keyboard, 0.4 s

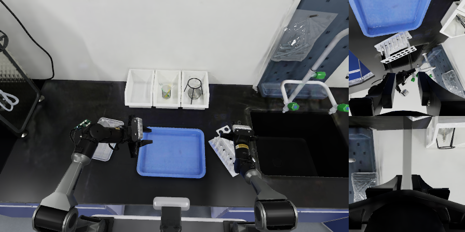R 306 831 503, 9 21 97, -100 -1 10, 15. L -87 751 398, 75 60 28, -11 -31 94, 32. Camera 1052, 2 83 55, 100 -2 0

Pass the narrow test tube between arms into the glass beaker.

R> a34 r37 w5 i5 q7 l2 x15
